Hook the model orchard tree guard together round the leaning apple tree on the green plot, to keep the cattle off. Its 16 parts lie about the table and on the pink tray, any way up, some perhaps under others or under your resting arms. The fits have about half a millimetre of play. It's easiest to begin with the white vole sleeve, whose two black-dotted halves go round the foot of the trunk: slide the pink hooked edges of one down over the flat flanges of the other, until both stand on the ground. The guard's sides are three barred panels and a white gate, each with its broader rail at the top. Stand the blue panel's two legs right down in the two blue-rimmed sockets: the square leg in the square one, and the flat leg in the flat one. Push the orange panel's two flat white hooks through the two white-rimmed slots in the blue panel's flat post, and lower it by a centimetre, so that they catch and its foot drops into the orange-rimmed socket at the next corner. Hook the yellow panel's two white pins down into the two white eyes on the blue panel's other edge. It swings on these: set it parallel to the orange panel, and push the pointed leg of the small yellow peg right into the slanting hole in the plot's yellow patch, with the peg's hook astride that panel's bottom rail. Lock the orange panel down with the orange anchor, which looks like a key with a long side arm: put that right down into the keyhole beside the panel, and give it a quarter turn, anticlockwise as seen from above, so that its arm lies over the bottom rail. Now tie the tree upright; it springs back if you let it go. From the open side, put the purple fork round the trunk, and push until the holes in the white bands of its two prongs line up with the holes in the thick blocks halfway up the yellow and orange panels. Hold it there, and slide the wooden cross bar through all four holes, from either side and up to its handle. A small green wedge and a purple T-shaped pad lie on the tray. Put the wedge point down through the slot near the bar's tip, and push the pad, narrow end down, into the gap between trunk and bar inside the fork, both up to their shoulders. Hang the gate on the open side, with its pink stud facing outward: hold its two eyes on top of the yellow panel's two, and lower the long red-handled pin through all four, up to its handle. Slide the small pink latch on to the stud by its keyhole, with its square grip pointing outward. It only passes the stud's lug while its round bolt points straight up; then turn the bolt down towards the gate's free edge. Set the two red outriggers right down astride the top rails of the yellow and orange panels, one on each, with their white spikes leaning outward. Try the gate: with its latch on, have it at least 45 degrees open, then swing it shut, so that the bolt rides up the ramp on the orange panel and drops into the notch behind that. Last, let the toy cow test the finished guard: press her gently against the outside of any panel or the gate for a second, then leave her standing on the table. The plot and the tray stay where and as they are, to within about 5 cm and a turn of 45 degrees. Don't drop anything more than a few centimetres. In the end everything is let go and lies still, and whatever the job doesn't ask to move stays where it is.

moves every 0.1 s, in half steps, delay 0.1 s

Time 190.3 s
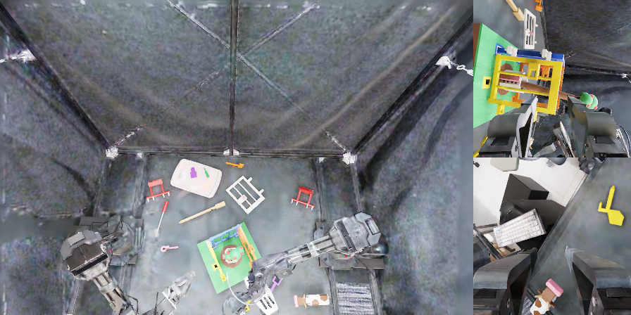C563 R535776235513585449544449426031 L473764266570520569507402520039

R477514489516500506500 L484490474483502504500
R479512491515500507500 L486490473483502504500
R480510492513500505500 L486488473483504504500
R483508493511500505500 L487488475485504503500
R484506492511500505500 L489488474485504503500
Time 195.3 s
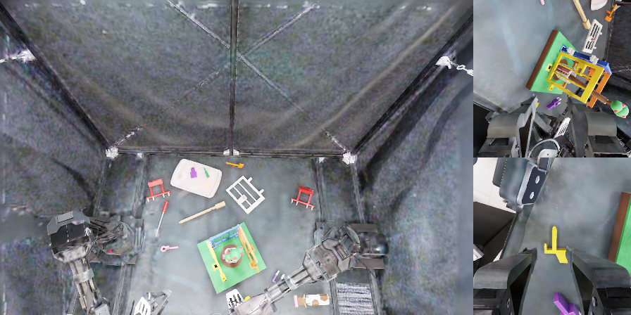C563 R516799235500600498541498409031 L453764249559565547529428563039

R498520501 L496492483493504500500
R500514503 L498492487496504501500
R501512502 L498492487496504501500
R501512502 L499492488
R502512503 L501492487
R500512503 L501492487
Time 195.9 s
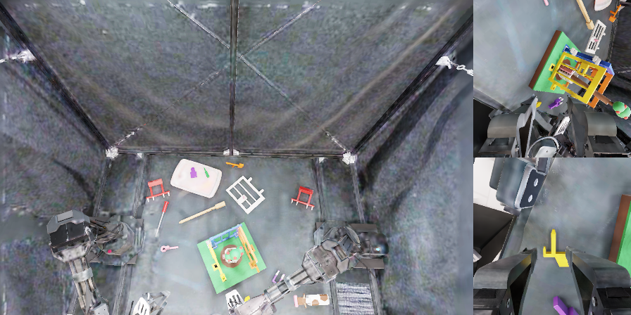C563 R515801235500600499541499409031 L453764248559567545530430565039

R500510503 L501492487
R500508503 L499492488
R500508503 L499492488
R501508502 L499494491
R501508504 L501494492
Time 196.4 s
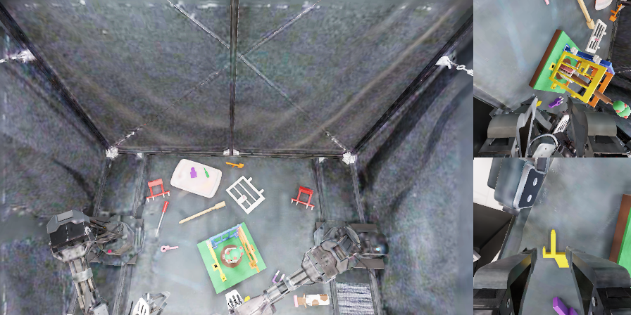C563 R516801235500600499541499409031 L453763247559567545530430565039

R501508502 L500494493
R500506503 L500494493
R501506502 L500494493
R500508503 L500494493
R501506502 L500494493
R501508502 L500496493
R500508503 L499498496
R501508502
R501508502
R501506502
R501508502
R501508502
R500504503
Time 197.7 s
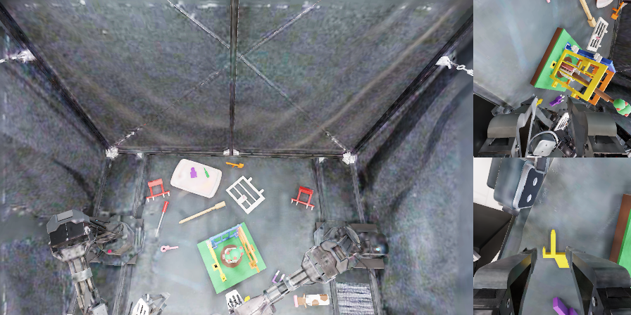C563 R516802235500600500541500409031 L452763246559568544531431565039

hold
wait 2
R513480493 L521510495493502505500
R526464489 L539522489487504507500
R539440482498498501500 L562532490481504508500
R548424478495496503500 L576538492478504511500
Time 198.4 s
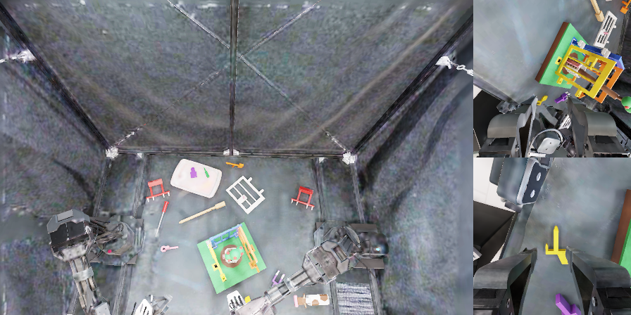C563 R519798233501600500541500409031 L457765244559572536535437569039

R548430481495496503500 L573540492481504511500
R550432484495494503500 L573540492480504510508
R551430486498492504500 L575540491477506509508
R553430484496490505500 L575540491476506507500
R554432486496488505500 L577538491473504507500
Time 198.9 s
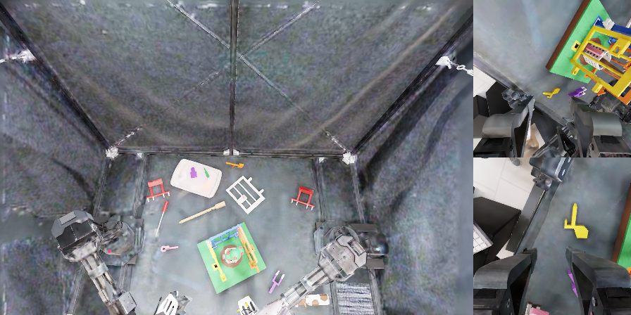C563 R527785229498600498545499411031 L471772241555581521543451576047

R555432488495486506500 L576538490473506507500
R553436489495486506500 L573536489475506506500
R557436491495484506500 L569536490473504504500
R559436493496482508500 L567534487472504505500
R559440493496482508500 L564534486473506504500
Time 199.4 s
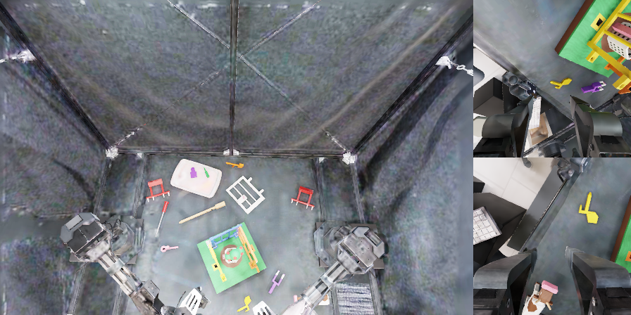C563 R539769225492599493555498416031 L487779237552585499550470581047

R538462498498488504500 L564542479469504505500
R520486503498494501500 L563548472466504507500
R506500508 L550538477472502505500
R505502507 L553540484475498503500
R503500505 L560546487475498503500
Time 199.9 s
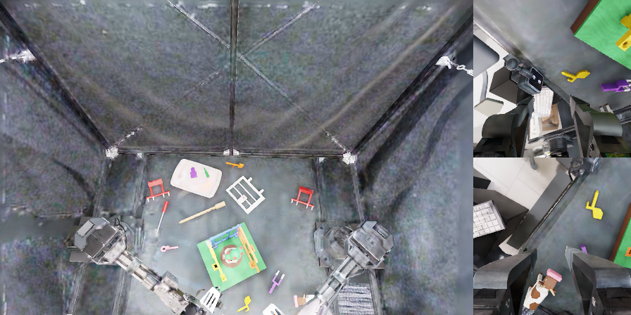C563 R544764224491599491559498419031 L498787232549585480554489584047

R502500506 L561550489477498502500
R502500506 L546534499481496501500
R502502506 L537528508487496499500
R502500506 L531530512493496500500
R502500506 L529530513496496501500
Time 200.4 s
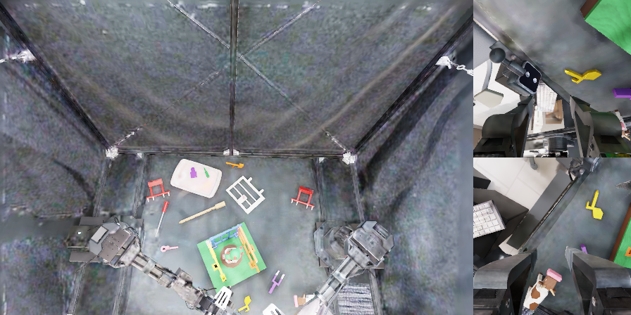C563 R544764224491599491559498419031 L507795230548583470554498584047

R502502506 L526526516496496501500
R502500506 L525522514
R502500506 L522516514
R502502506 L520514510
R501502504 L518514512497496500500
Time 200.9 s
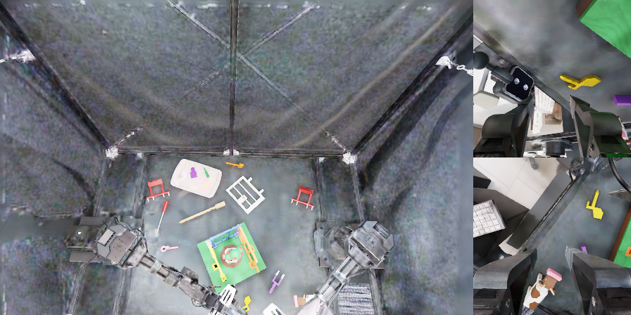C563 R544764224491599491560498420031 L510800231548583470554500584047

L518514512
L518512512
L515508511
L511504509
L510500507
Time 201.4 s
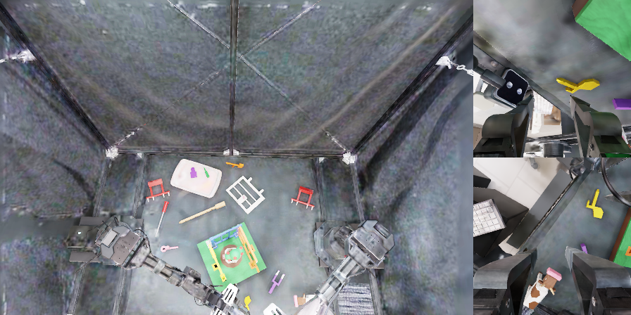C563 R544764224491599491560498420031 L511802232548582470553500585047

L509502509
L509502509
L509502509
L509502509
L507502507
L505500504
hold
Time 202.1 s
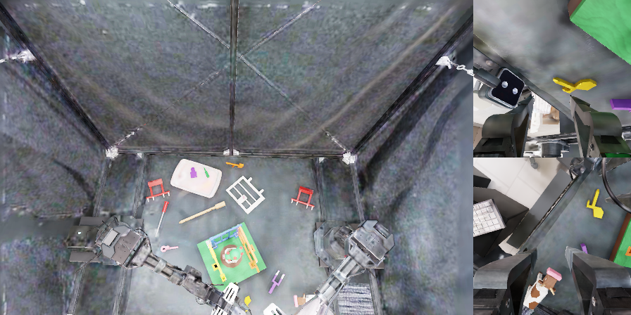C563 R544764224491599491560498420031 L513802233548582470553501585047

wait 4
L487480499502502506500
L472464498507502513500
L457440499509504516500
L453416499509504516500
L449414494509504516500
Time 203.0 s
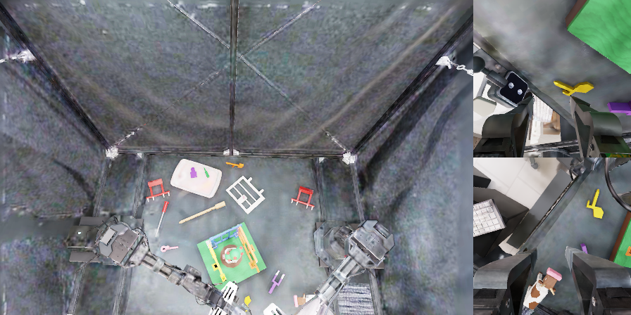C563 R544764224491599491560498420031 L508798235540587473553501585047

L448416500508502514500
L449416507508500514500
L449414512509500513500
L464438504506500508500
L465436510503498505500
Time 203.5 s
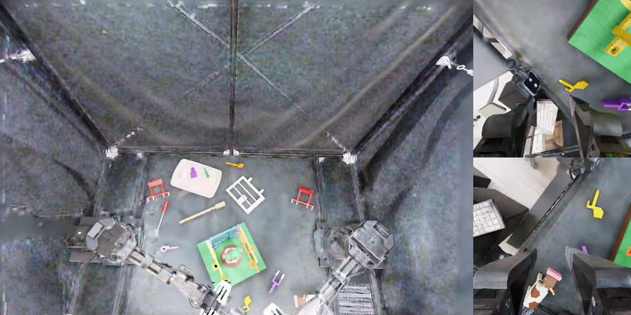C563 R544764224491599491559498420031 L498782237528594480554501584047

L461430518505496507500
L456418524507496507500
L467440516505498504500
R488510504502502499500 L471442521502496503500
R472520505503506498500 L469436529502492503500
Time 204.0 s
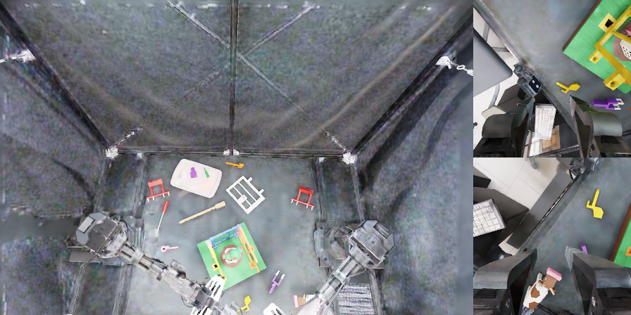C563 R544764224491599491559498419031 L492771242524596485552501585047

R463530507503508498500 L467424540502488503500
R468522500 L479442530501492502500
R462528502502506499500 L489446540499488498500
R449538504503510498500 L492444550500484497500
R443546509505512497500 L492438557499482496500
